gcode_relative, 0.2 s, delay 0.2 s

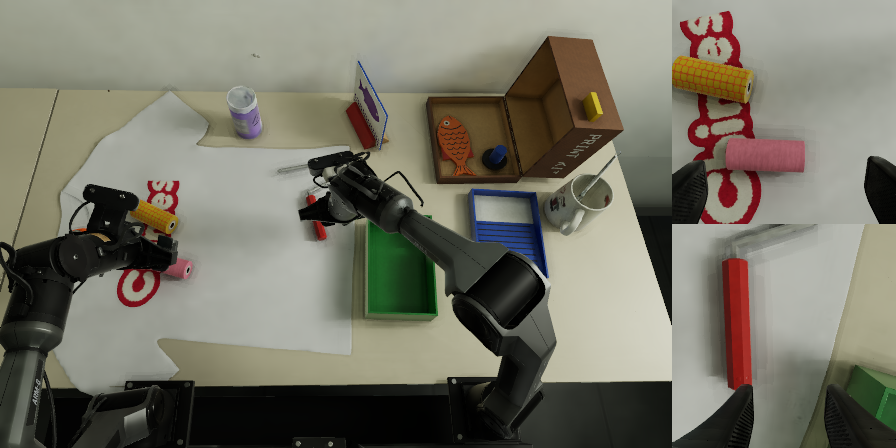R 355 -38 98, 24 5 -97, 23 -97 1, 41. L 263 296 188, 46 -10 -88, -22 -97 0, 88. Camera 2 -1 874, 39 -3 -92, -2 -100 3

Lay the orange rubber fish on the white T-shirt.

T1 G91 G1 X11.2 Y-25.6 Z4.5 A0.3 B-1.0 C-0.6 S41.8
T2 G91 G1 X0.0 Y0.0 Z0.0 A0.0 B0.0 C0.0 S88.1
